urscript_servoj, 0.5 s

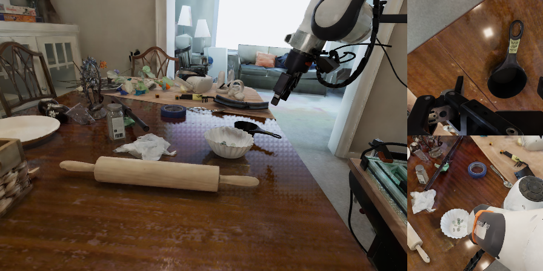R joints -13 -7 -24 -156 5 164 -19, 372 -271 134, 22 -9 -97, 41 91 1, 87. Camera 464 515 332, 17 -90 -41, -97 -22 7
servoj([-0.2245, -0.1270, -0.4248, -2.7280, 0.0939, 2.8655, -0.3338])
rq_move(0)

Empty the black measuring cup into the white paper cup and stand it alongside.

servoj([-0.2298, -0.1149, -0.4277, -2.7172, 0.0554, 2.8465, -0.3056])
